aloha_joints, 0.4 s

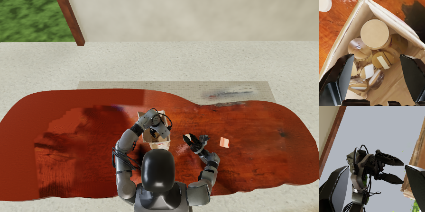R joints -41 -23 -21 51 56 66 85, 323 -136 171, 56 66 51, 29 42 -86, 64. L joints -109 31 -85 42 -18 -10 -86, 337 19 172, -6 -17 -98, -66 74 -9, 56. Camera -127 -7 1117, 57 2 -82, 2 -100 -2
[-1.902, 0.541, -1.487, 0.735, -0.323, -0.181, -1.496, 0.69, -0.716, -0.401, -0.375, 0.890, 0.976, 1.146, 1.487, 0.78]

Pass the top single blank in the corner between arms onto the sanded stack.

[-1.949, 0.447, -1.532, 0.870, -0.333, -0.262, -1.523, 0.67, -0.769, -0.388, -0.354, 0.964, 0.964, 1.139, 1.540, 0.76]
